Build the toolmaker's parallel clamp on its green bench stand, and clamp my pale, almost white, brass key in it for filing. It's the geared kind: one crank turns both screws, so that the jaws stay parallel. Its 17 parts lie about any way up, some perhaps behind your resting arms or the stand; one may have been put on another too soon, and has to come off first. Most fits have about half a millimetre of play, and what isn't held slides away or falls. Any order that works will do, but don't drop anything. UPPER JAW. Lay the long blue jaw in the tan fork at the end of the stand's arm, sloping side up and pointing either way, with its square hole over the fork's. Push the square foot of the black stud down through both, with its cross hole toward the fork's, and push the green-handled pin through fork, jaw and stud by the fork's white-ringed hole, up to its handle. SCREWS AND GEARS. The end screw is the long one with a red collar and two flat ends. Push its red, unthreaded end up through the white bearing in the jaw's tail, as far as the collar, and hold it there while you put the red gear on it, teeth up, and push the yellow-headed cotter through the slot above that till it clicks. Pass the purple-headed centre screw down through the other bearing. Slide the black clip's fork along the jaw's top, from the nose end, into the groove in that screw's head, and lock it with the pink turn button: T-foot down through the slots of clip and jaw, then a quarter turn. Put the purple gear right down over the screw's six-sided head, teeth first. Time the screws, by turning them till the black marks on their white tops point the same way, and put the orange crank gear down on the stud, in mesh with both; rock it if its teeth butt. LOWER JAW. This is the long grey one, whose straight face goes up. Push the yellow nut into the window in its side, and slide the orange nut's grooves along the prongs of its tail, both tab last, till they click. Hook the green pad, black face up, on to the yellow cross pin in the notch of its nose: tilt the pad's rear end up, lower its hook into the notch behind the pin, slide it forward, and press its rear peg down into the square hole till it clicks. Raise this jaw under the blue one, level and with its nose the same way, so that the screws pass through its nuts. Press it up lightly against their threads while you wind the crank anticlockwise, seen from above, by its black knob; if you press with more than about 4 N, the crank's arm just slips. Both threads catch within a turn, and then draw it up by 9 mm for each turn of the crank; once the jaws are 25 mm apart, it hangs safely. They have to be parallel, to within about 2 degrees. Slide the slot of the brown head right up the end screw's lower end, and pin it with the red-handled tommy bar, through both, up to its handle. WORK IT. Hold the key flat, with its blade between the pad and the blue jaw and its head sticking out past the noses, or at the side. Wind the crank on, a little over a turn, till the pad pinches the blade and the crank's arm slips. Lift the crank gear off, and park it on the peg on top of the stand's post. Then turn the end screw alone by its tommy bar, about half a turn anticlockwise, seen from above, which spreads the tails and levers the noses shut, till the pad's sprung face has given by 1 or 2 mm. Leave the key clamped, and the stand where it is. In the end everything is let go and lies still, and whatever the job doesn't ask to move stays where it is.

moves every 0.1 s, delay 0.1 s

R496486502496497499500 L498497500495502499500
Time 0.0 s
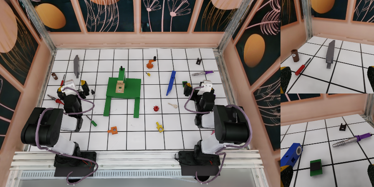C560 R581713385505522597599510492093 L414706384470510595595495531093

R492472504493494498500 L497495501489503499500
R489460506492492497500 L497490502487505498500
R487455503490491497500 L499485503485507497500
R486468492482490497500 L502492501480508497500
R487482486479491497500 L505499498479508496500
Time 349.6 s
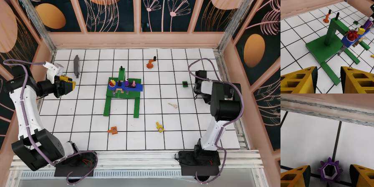C560 R612735383570569519525501403040 L432673364569547555570475433029

R500500500500500500470
R500499500500500500481
R500499500500500500481
R500499500500500500481
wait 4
R497478500500499500490
R493456500500498500490
R480449501501493500490
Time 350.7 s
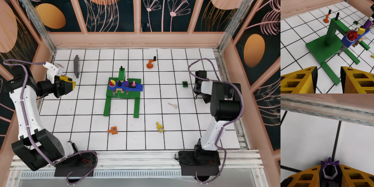C560 R612735382570569518525500403020 L432673364569547555570475433029

R469448504502490500490
R459459503501486500490
R456469499499485500490
R457472497499485500490
R457472496500485500490
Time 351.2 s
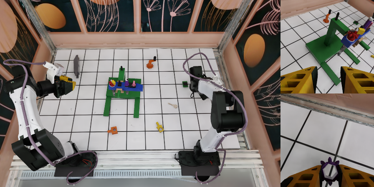C560 R600721383567569529539502408020 L432673364569547555570475433029

R457473495500484500490
R457474493500484500490
R457475492499484500490
R457475492499484500490
R458474492499484500490
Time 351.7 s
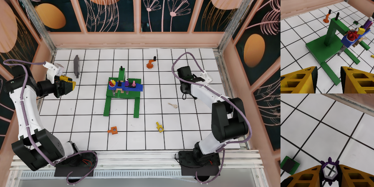C560 R582713382558568544557503418020 L432673364569547555570475433029

R458472494500484501490
R457468496502484501490
R456465497503484502490
R456465497502484502490
R457465496502485502490
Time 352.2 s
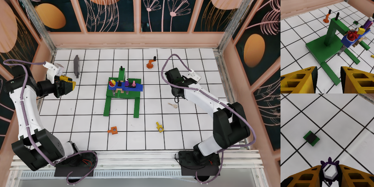C560 R565707380548569554573503432020 L432673364569547555570475433029

R457465496502485502490
R458465494502485502490
R458464494501485502490
R459463494501485502490
R459463494501486501490
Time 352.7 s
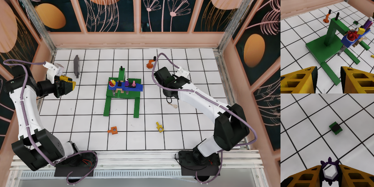C560 R548698379535569563585505448020 L432673364569547555570475433029

R453463492501484501490
R446462491500482500490
R441463491499481499490
R441464491498481499490
R442465489498482498490
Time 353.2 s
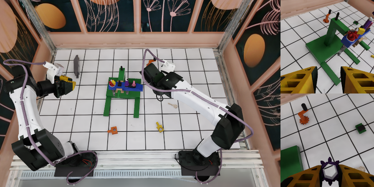C560 R528684377518568571594508468020 L432673364569547555570475433029

R444465488498483497490
R449469488498484497490
R456474488497486496490
R462478488497488496490
R466481488498489495490
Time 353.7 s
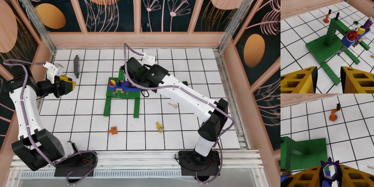C560 R506671375504568573599508487020 L432673364569547555570475433029

R469484488498489495490
R471485488498490495490
R473486489498491496490
R480490490498493496490
R485499489498494496490
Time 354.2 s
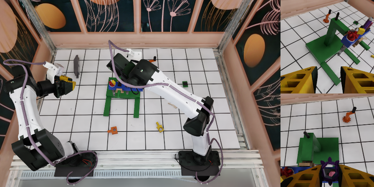C560 R493665374497568573600505499020 L432673364569547555570475433029

R488505490498494496490
R489507491499495497490
R487507492499495498490
R487508494499496498490
R485510494500496498490
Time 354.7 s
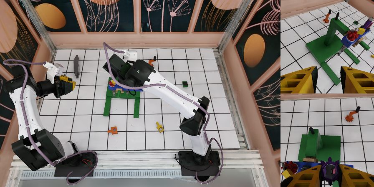C560 R490665372497569572600502503020 L432673364569547555570475433029

R486510495500496499490
R485508495500496500490
R484506496501496501490
R484503497501497502490
R485503497501497502490
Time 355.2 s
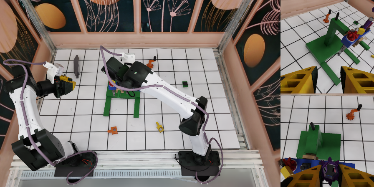C560 R489668371497570571600499505020 L432673364569547555570475433029

R487502498
R488501498
R488502498
R488502498
R490502498
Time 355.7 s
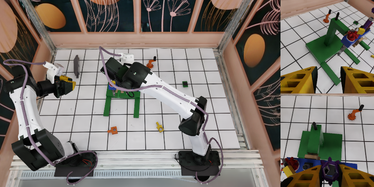C560 R487669371496570571600500506020 L432673364569547555570475433029

R493502498
R497501499
hold
hold
hold
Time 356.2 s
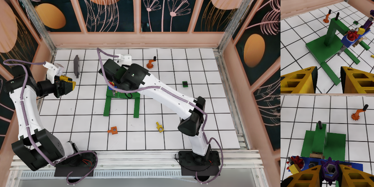C560 R485669371494570572600501508020 L432673364569547555570475433029

hold
R502501501
R504504502499499501490
R505505503499499503490
R506498503500499504490
R506497501499499503490
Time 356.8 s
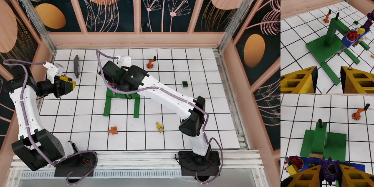C560 R485672371494569572600500509020 L432673364569547555570475433029

R505497501
R505497501
R506497501
R506497501498500502490
R506497500
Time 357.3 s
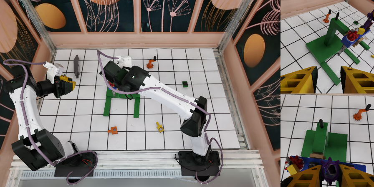C560 R485672371492569572600501510020 L432673364569547555570475433029

R505497500
R504497500
R503497500
R503497500
R503497500
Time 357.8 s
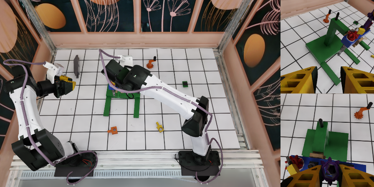C560 R485672371491570570599503510020 L432673364569547555570475433029

R503497500
R503497500
R503497499
R502498499
R502497499
R502497499
R501497499
R501497500
R500498500
hold
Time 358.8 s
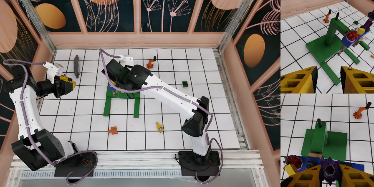C560 R486672371491571570599503510020 L432673364569547555570475433029

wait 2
R500500501501495500490
R500501501502490501490
R498501500503485502490
R493501502503482503490
R487501504502486505490
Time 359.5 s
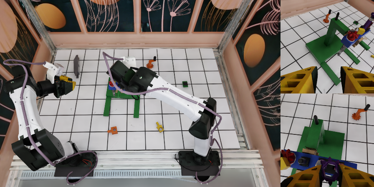C560 R490672369488570570598499518020 L432673364569547555570475433029

R482500505501490505490
R482499505501494506490
R484499504501496506490
R485503504500497506490
R487506503500497505490
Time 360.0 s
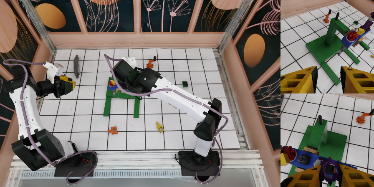C560 R489672370482569570597499526020 L432673364569547555570475433029

R489508502500498504490
R489511501499498504490
R489514501499498503490
R488515501499498503490
R487518501498498502490
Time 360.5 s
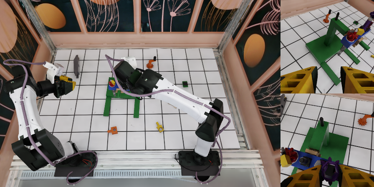C560 R489672370480567571597501526020 L432673364569547555570475433029

R487521500498498501490
R500500500500500500490
hold
hold
hold
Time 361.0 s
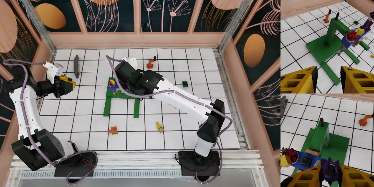C560 R489672370479566572597502526020 L432673364569547555570475433029

R499498499
R499495499
R497494500499499499490
R494494501499498499490
R491498502498497499490
R489505502497496497490
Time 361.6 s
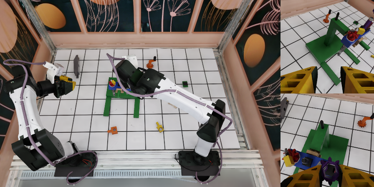C560 R490668370479566572596502527020 L432673364569547555570475433029

R487510502495495496490
R486512502495495495490
R487513502495495496490
R488513502495495496490
R491512502495496497490
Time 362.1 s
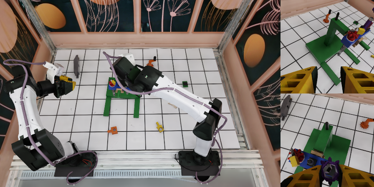C560 R487668370477568570595500531020 L432673364569547555570475433029

R492511502496498498490
R494510502497499498490
R493510502497499498490
R493510502
R493510503
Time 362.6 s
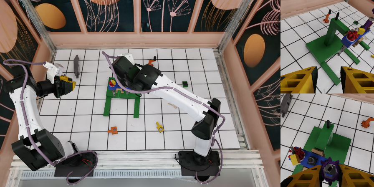C560 R486668370477570568595499532020 L432673364569547555570475433029

R495510502
R496505501
R499500501
R499498500
hold
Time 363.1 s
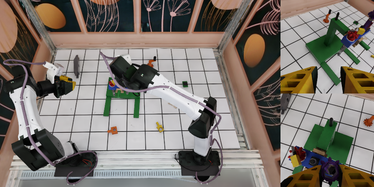C560 R485671370477572566594499533020 L432673364569547555570475433029

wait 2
R501499499501501502490
R501499498502502504490
R502499498502503505490
R503498498503504507490
R504495498503504507490
R503495498503504506490
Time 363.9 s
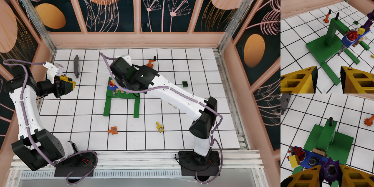C560 R485672370477571567595500533020 L432673364569547555570475433029

R502495499502503504490
R502494499503503504490
R502493500503503504490
R502493500503503504490
R502492500503503504490
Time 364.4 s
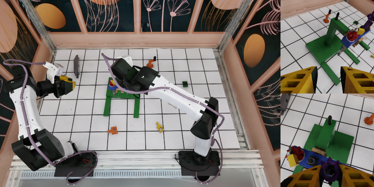C560 R486673370477571567595501531020 L432673364569547555570475433029

R501491500503502503490
R501492500503501503490
R500495500
hold
R498501499
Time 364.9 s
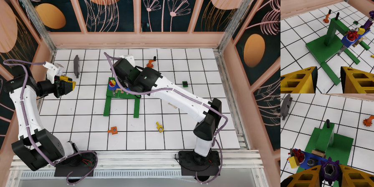C560 R487670370476568569596504529020 L432673364569547555570475433029

R498502499
R499502499
R500502500
R500502500
R500502500
R500502500
R500502500
R500502500
R500502500
R500502500
R500502500
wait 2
R503502500499504499490
R505503500499508499490
R503502500499509499490
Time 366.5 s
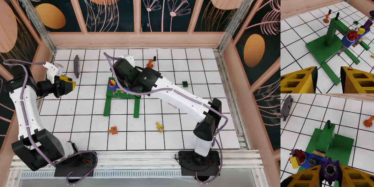C560 R486670370476568570596504528020 L432673364569547555570475433029

R500501499499508498490
R499501500499506498490
R500502500499505498490
R503503500499504498490
R502502501499503498490
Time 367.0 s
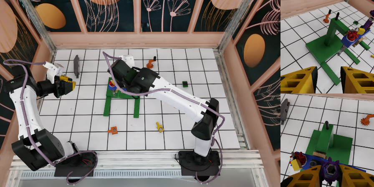C560 R486670370480567571597505522020 L432673364569547555570475433029

R501504501499502498490
R501506500499502497490
R501508500
R501510500
R501510500
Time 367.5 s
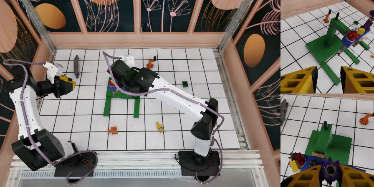C560 R486670370481567572598505521020 L432673364569547555570475433029

R500510500
R500510500
R500510500
R500513500
R500516500
R500516500
R498514501
R498513500
R498512500
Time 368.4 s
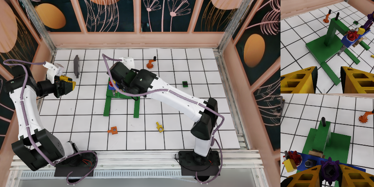C560 R486674370483568571598503520020 L432673364569547555570475433029

R498510500
R499509501
R499508501
R499508500
R499508500
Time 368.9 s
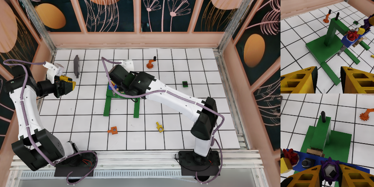C560 R486678370484569571598502520020 L432673364569547555570475433029

R499507500
R500503500
hold
R500498500
R500497500
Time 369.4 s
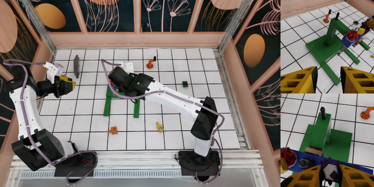C560 R486681370484569571598502520020 L432673364569547555570475433029

R500497500
R500497500
R500497500
R500496500
R500495500
R500495500
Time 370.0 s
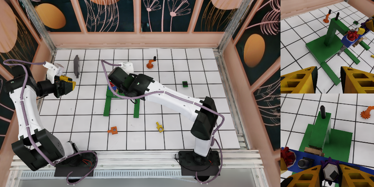C560 R486681371484569571598502520020 L432673364569547555570475433029

R500495500
R500495499
R500496499
R500497500
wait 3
R501500501500493500490
R502500503500486500490
